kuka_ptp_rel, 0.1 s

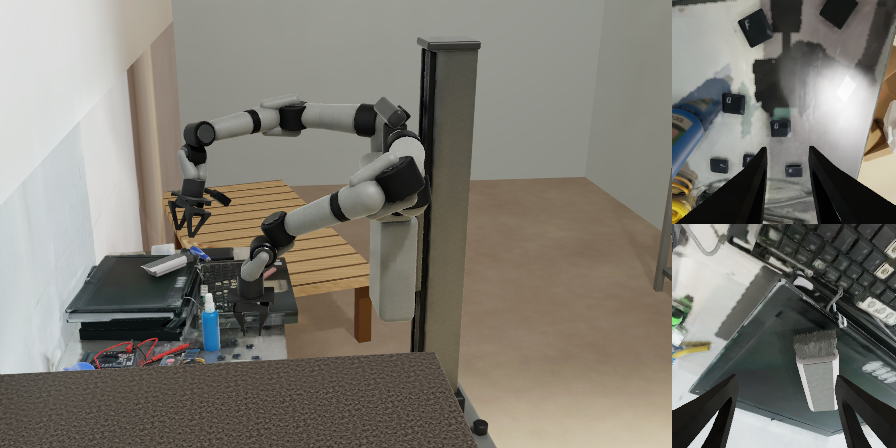R joints -87 29 -67 -72 -77 -71 -12, 554 -85 155, 23 15 -96, -50 87 1, 67. L joints -83 73 -90 -113 6 25 -60, 406 278 43, 1 0 -100, -100 6 -1, 30. Torso joints 309. Base. Camera 455 1825 855, -14 -93 -34, -99 15 0

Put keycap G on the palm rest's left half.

R: PTP_REL {A1 -2.03, A2 1.42, A3 -3.17, A4 0.02, A5 7.36, A6 0.32, A7 -4.53}
R: GRIP(68.2)
L: PTP_REL {A1 1.01, A2 -0.69, A3 0.00, A4 0.73, A5 0.00, A6 0.00, A7 0.99}
L: GRIP(29.4)
